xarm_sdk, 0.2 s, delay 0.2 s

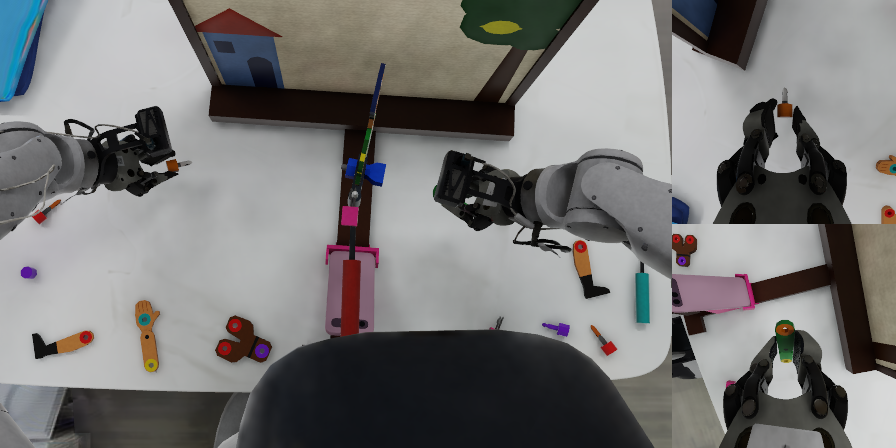R 393 -140 155, 14 63 -76, 96 -26 -3, 22. L 455 316 77, 21 -59 -78, -95 -32 -2, 19. Camera 193 31 1072, 17 0 -99, 1 -100 0
right.set_servo_cartesian([392.5, -140.4, 154.8, -177.4, -40.3, 73.3])
right.set_gripper_position(157)
left.set_servo_cartesian([455.4, 316.1, 76.6, -178.5, -38.5, -72.6])
left.set_gripper_position(137)

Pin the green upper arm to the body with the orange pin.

right.set_servo_cartesian([409.5, -119.4, 174.7, -177.4, -49.4, 73.6])
right.set_gripper_position(0)
left.set_servo_cartesian([461.9, 270.3, 109.0, -175.8, -41.7, -79.3])
left.set_gripper_position(0)
